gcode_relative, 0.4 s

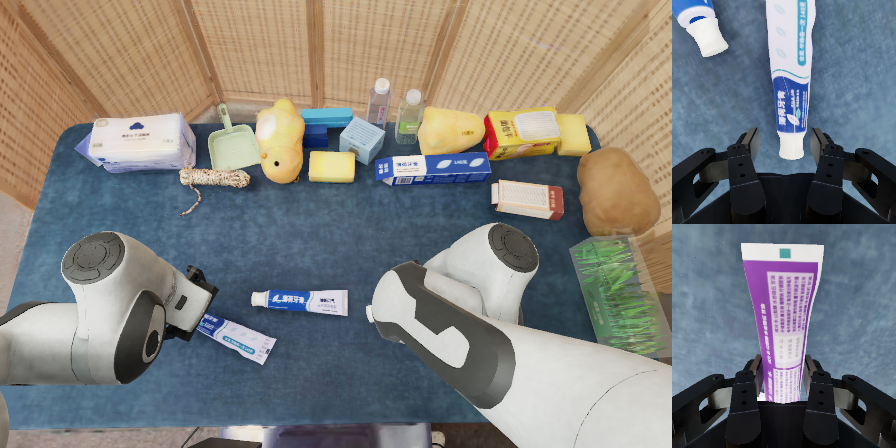R 384 -120 80, -6 23 -97, -94 -33 -2, 34. L 339 292 80, -2 -1 -100, -94 33 1, 47. Camera 235 9 837, 38 2 -93, 9 -100 1

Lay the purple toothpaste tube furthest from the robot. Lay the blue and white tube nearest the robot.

T1 G91 G1 X0.3 Y0.1 Z-0.2 A0.0 B0.0 C0.0 S0.1
T2 G91 G1 X-8.4 Y-17.4 Z-27.5 A0.0 B0.0 C0.2 S78.5
